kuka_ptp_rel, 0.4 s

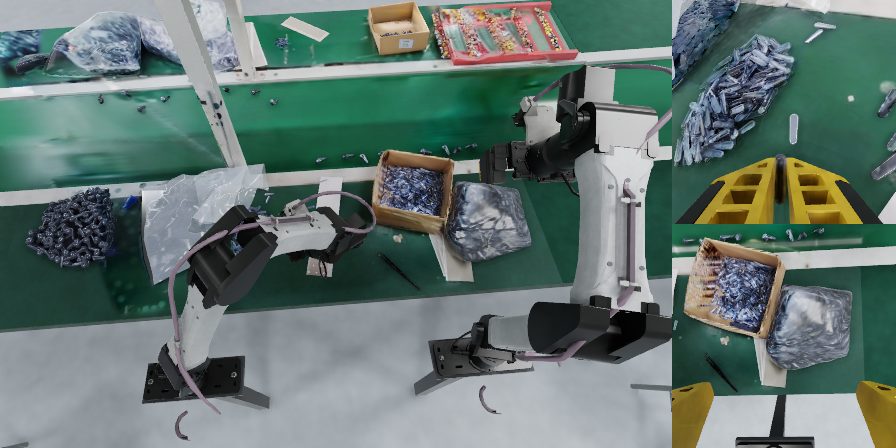R joints -13 78 97 -84 -6 -10, 274 -356 309, 43 2 -90, -2 -100 -3, 94. L joints -54 127 83 -60 -51 -87, 314 103 37, 53 58 -61, 54 -79 -28, 6. Camera -122 -8 871, 49 -1 -87, -7 -100 -3

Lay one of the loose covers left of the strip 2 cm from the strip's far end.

L: PTP_REL {A1 -0.34, A2 -0.08, A3 0.76, A4 -1.59, A5 1.85, A6 37.80}
L: GRIP(0.0)
